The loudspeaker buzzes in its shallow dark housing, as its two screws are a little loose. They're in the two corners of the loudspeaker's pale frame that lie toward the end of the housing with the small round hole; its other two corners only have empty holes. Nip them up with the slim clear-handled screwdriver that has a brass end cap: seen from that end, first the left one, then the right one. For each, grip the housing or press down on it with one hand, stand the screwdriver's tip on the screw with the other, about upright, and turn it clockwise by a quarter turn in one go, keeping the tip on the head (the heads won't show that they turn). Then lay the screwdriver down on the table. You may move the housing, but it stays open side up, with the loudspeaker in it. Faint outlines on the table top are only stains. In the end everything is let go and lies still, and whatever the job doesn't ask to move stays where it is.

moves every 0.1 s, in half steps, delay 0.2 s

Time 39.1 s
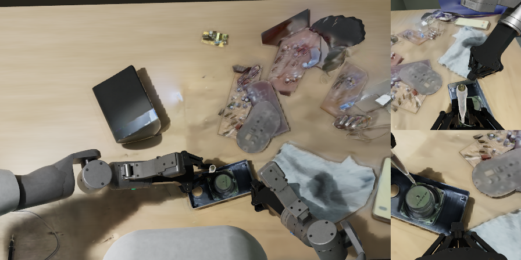C576 R535788291456571555578500562000e591708186 L513768295592538507507500400012e398686270

R502506496 L496506508502532502490
R502506496 L498506508502532502490
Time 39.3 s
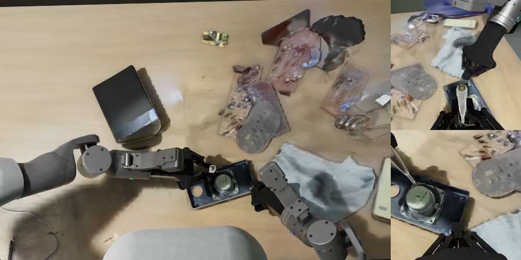C576 R535788291456571555578500562000e591708186 L513768295592538495495500400012e400685273

R502506496 L498506508502532502490e535512522
R502506496 L498506508502532502490e539514520
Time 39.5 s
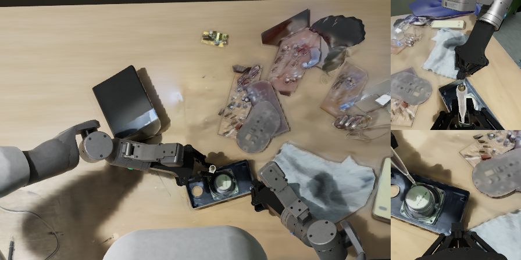C576 R535788291456571555578500562000e591708186 L513768294591538481480500402012e405685276

R502506496 L498506506502532502490
R502506496 L500506506502532502490
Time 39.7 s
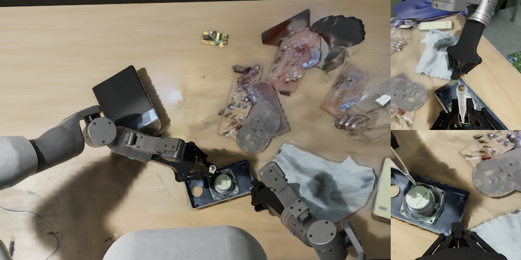C576 R535788291456571555578500562000e591708186 L513768294587538470467500406012e409686279

R502506496 L500506506500532502490
R502506496 L498506506500532502490
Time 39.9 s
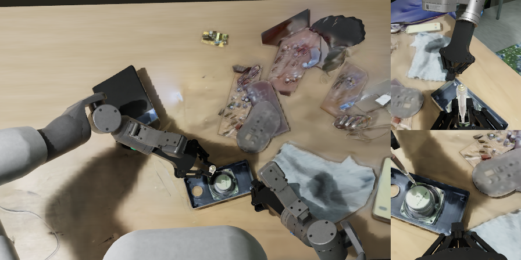C576 R535788291456571555578500562000e591708186 L513768294583538459456500410012e414687282

R502506496 L498506504502532500490
R502504498 L496506502502524500490
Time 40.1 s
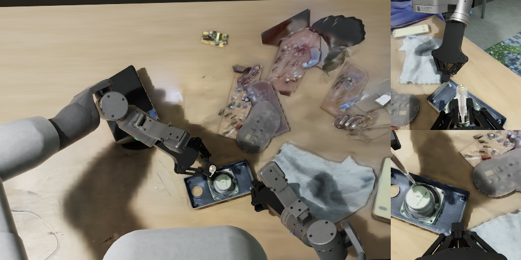C576 R535788291456571555578500562000e591708186 L512768294578538451447499415012e418688284

R500502500500500500500 L496504500500518500490
L496504500500508502490
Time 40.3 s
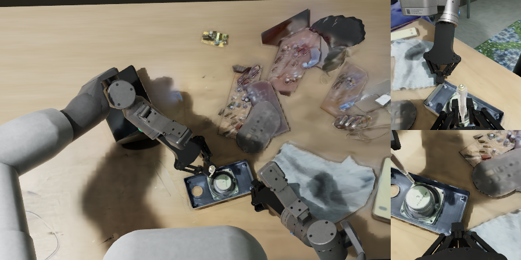C576 R535788291456571555578500562000e591708186 L512768294573538443438500422012e424690285

L500504502
L498504502
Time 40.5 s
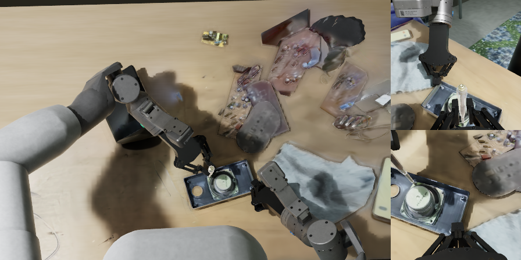C576 R535788291456571555578500562000e591708186 L512768294569538439434500425012e427690286

L498504502
L498504502
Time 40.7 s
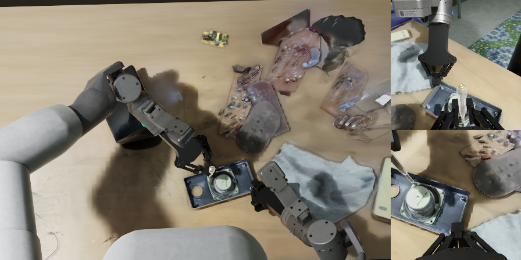C576 R535788291456571555578500562000e591708186 L512768294569538439434500425012e428690286

L498504502
L498504502
L498504502
L498504502
L498504502
L498502500
L498502500
L498502500
L498490500
L500478500
